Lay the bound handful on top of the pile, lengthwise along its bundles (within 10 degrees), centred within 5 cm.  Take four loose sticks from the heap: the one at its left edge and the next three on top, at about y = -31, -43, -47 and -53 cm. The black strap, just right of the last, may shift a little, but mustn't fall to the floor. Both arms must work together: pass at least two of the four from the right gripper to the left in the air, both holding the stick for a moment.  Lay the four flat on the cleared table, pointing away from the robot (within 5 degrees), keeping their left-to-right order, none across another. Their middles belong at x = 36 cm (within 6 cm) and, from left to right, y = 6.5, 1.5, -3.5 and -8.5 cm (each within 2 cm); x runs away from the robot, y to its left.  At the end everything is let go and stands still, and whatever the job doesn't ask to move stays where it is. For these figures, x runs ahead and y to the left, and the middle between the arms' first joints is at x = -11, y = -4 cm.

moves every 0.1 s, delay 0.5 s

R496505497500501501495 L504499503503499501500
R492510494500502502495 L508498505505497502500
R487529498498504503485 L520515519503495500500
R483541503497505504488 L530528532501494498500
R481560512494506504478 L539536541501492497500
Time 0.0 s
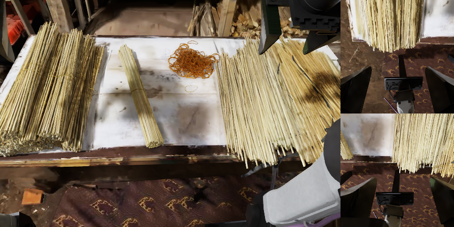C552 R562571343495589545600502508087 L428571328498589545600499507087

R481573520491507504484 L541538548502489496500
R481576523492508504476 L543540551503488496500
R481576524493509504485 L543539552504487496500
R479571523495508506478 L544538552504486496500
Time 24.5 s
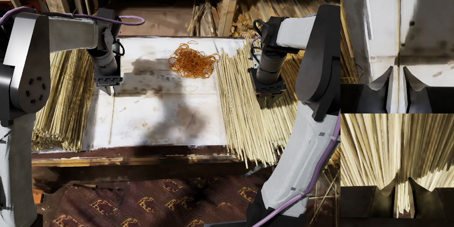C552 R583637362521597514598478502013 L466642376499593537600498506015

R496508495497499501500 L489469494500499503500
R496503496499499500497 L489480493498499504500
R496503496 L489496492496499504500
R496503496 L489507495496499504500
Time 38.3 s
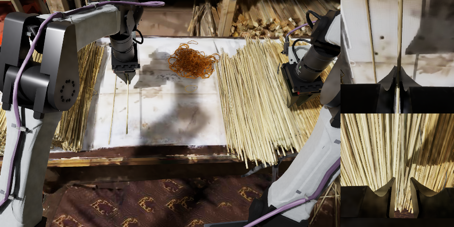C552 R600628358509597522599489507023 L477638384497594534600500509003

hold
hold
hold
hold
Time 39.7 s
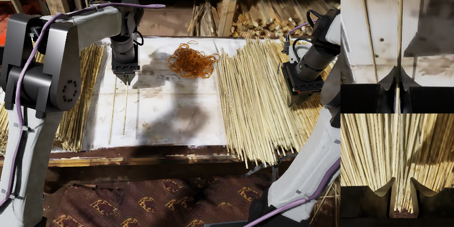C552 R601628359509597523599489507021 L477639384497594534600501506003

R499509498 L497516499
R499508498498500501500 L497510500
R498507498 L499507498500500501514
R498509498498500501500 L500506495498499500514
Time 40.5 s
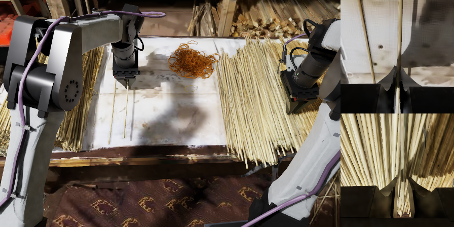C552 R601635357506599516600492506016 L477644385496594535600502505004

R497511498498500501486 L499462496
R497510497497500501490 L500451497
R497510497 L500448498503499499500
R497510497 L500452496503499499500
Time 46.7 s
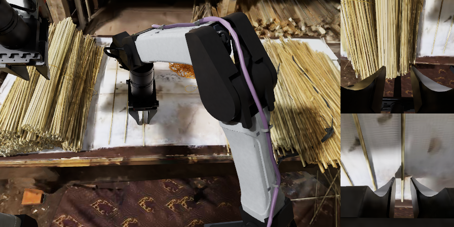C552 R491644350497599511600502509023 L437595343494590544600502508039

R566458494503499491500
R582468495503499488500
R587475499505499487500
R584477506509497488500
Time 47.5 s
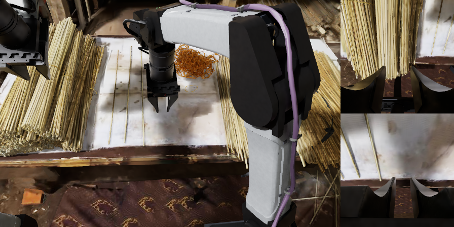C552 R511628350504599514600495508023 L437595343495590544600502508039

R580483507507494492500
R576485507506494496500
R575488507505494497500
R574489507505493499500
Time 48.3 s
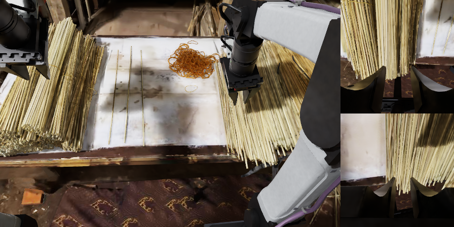C552 R563620352518596522598480505023 L437595343495590544600502508039

R560505515504492500500
R553509515504492500500
R539515514504493500500
R532518515504494499500
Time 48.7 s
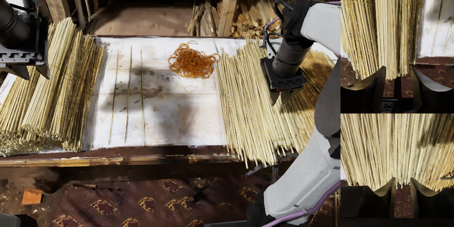C552 R589620353518596521598480505023 L437595343495590544600502508039

R522514514505495499500
R517509514505496499500
R511503511505497499500
R506501509504498500500
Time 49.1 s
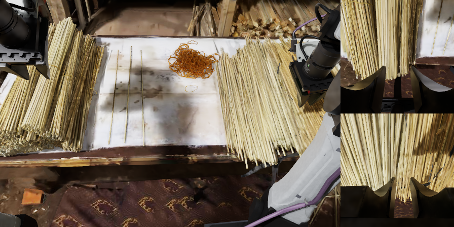C552 R607624354517596521598481508023 L437595343495590544600502508039

R507498506502499498500
R509498502501500497500
R509498502501500497500
R508498503501501497500
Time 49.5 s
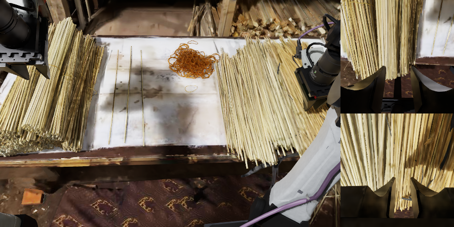C552 R612629356516596523598481511023 L437595343495590544600502508039

R507498503
R507498503
R507498503
R507498503
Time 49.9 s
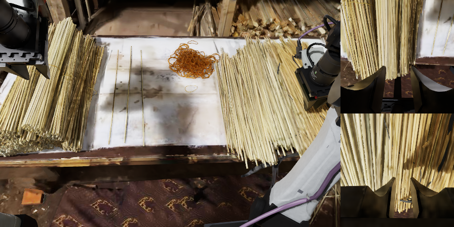C552 R613629356517596524597480511023 L436595343495590544600502508039

R507498503
R507498503
R506498502
R504498502
R503498502
R502498501
R502498501
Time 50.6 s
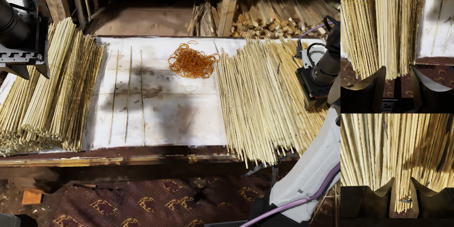C552 R614629357518596524597479511023 L436595343495590544600502508039

R502498501
R502498501
R502498501
R502498501
R502498501
R501498501
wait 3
R503502498499501500492
R506504496499502501492
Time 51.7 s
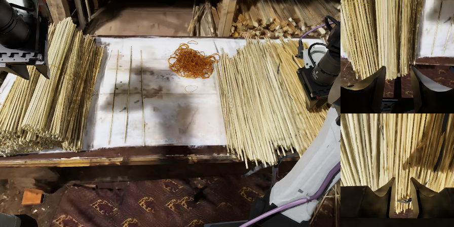C552 R615628357519595524597478510023 L436595343495590544600502508039

R508509493498502501495
R508513491497503502500
R504514493496501502500
R500515495496500502500
R497513497496499502500
R497511498497499502500
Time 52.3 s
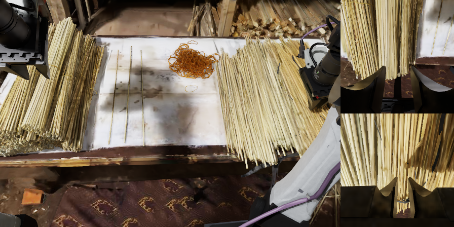C552 R616629356519595523597478509016 L436595343495590544600502508039

R497510497497499502500
R497510497497499502500
R497510497497499502500
R497510497497499502500
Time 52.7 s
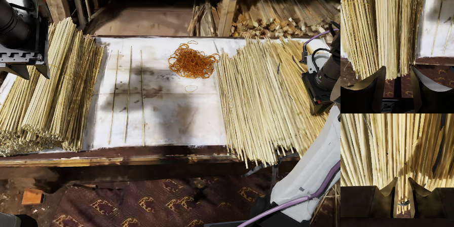C552 R618633355518596520598480508016 L436595343495590544600502508039

R497510497497499502500
R496512497497499502500
R496512497496499502492
R496512497497499502492
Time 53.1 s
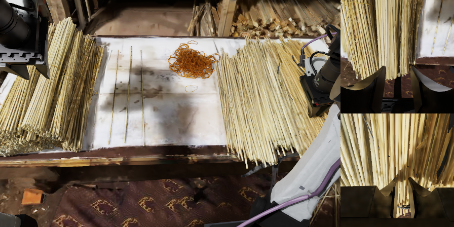C552 R618635354517597518598482508016 L437595343495590544600502508039

R495512497497499502487
R494512497497499502492
R494512497497499502500
R494511497497499502500
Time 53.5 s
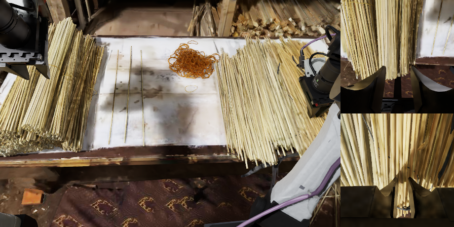C552 R618635354517597518598482508013 L437595343495590544600502508039

R494507498498499502500
R494502499499499501497
R494502499
R494503499
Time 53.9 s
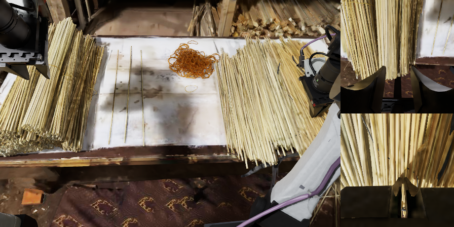C552 R618636355517597518598482508004 L437595343495590544600502508039

R494503499
R494503499
R494503498
R494503498
R495503498
R495503498
R496503498
R496503498
R496503498
R495503498
R495503498
R496503498
R496503497
R492490498501499502497
R488477498503499504497
R485465498504499504497
R484453499505500504497
R471446501505500508497
R458447500505500512497
R434458498501499517497
R417469493499499521497
R406481487496500520497
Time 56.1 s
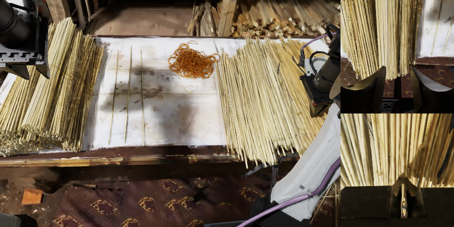C552 R617632355516597518598482508004 L437595343495590544600502508039

R403488481496501518497
R408494480498503511497
R416497482500505505497
R419497485502506503497
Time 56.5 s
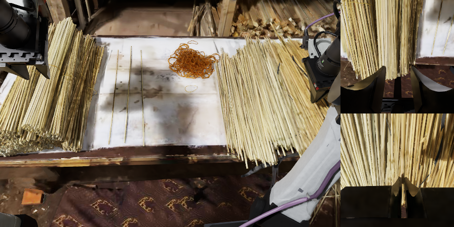C552 R606621358508597522599490510004 L437595343495590544600502508039

R422497488503507502497
R423497488503507501497
R424497488503508501497
R425498487502508501497
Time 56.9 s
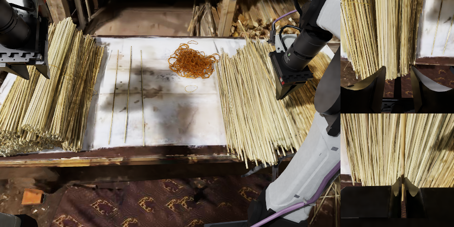C552 R578620355497598518599501514004 L437595343495590544600502508039

R426498487502509502497
R428504489500509501497
R429512492498509500497
R436521496497509500497
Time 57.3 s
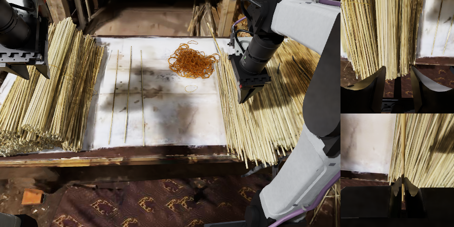C552 R551621353496598519599501516004 L437595343495590544600502508039

R443527496497508499497
R454530495498508500497
R459531497499507500497
R471532497499506500497
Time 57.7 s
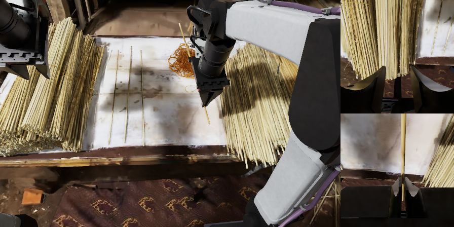C552 R526622349496598519599501515004 L437595343495590544600502508039

R480533495498505499497
R490528496499504499497
R496525496499504499497
R500520494499503499497
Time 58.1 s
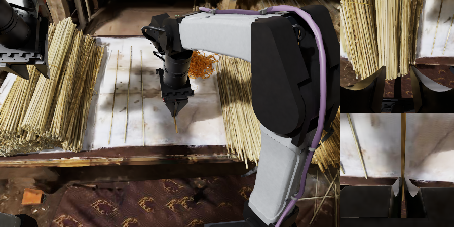C552 R510633347498599514599500513004 L437595343495590544600502508039

R502516493
R502512492
R501509492
R502505496499500499521
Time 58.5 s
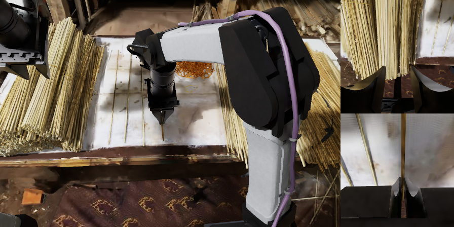C552 R504641348498599514600501510004 L436595343495590544600502508039

R503503499499499498521
R503503498499499498516
R503503497
R501489492498500499500
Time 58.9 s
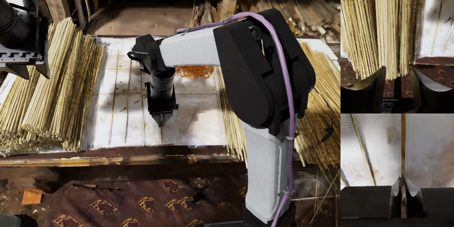C552 R504644348497599515600501509004 L436595343495590544600502508039

R500475487498501500500
R507460490500500500500
R515447490501499499500
R530437485504499499500
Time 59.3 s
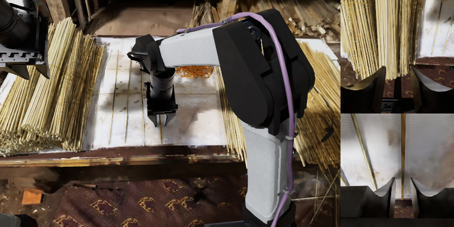C552 R504644348497599515600501509023 L436595343495590544600502508039

R544434479506499498500
R559439476508500498500
R568448472508500497500
R557464474505499496500
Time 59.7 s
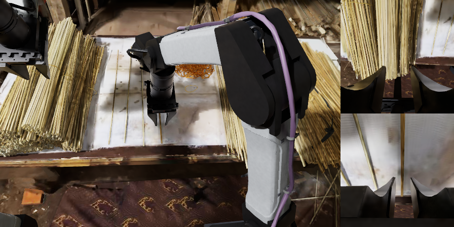C552 R504639348497599515600501509023 L436595343495590544600502508039

R542475478503498496500
R524489483500497496500
R516498484498497496500
R508503493498498497500
